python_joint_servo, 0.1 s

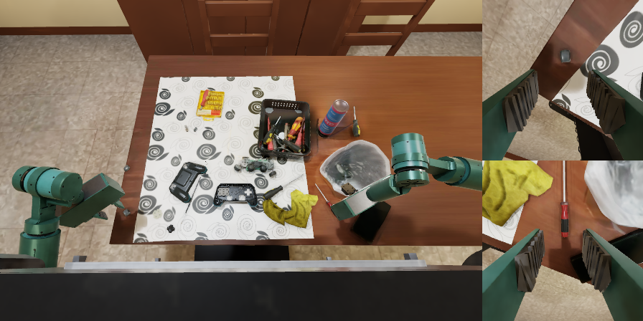R joints -74 51 32 -128 32 98 55, 218 -319 102, 5 1 -100, 45 -89 1, 36. L joints 92 104 -87 -120 14 117 -49, 211 401 103, 0 -1 -100, 61 -79 1, 46. Torso joints 45. Base. Head 0 66. Camera 64 3 813, 40 0 -92, -1 -100 0
right.servo_j([-1.286, 0.893, 0.561, -2.231, 0.560, 1.711, 0.963])
right.gripper.move(0.036)
left.servo_j([1.608, 1.814, -1.521, -2.091, 0.249, 2.039, -0.850])
left.gripper.move(0.046)
torso.move(0.045)
base.move(0.000, 0.000, 0.000)
head.move(0.000, 1.150)

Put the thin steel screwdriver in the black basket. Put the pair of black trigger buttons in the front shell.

right.servo_j([-1.286, 0.894, 0.560, -2.230, 0.560, 1.711, 0.965])
left.servo_j([1.608, 1.814, -1.521, -2.091, 0.249, 2.047, -0.850])
torso.move(0.041)
